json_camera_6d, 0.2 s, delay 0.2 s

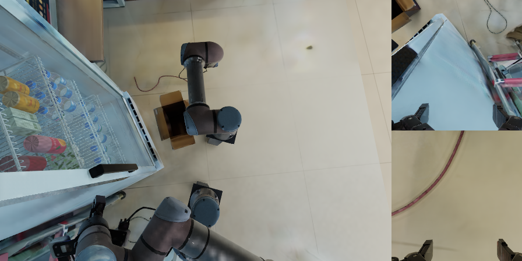R -26 -555 1806, 0 16 99, -22 -96 15, 87. L -336 275 667, -47 0 88, -24 96 -13, 88. Camera 1778, 0 -16 -99
{"right": {"position": [-0.026, -0.555, 1.806], "rotation": [-0.976, 0.216, -0.034, -0.219, -0.964, 0.153], "gripper": 0.087}, "left": {"position": [-0.336, 0.275, 0.667], "rotation": [0.849, 0.276, 0.451, -0.242, 0.961, -0.133], "gripper": 0.088}}

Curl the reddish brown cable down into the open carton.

{"right": {"position": [-0.035, -0.506, 1.823], "rotation": [-0.985, -0.169, 0.027, 0.171, -0.973, 0.153], "gripper": 0.088}, "left": {"position": [-0.336, 0.275, 0.667], "rotation": [0.849, 0.276, 0.451, -0.242, 0.961, -0.133], "gripper": 0.088}}
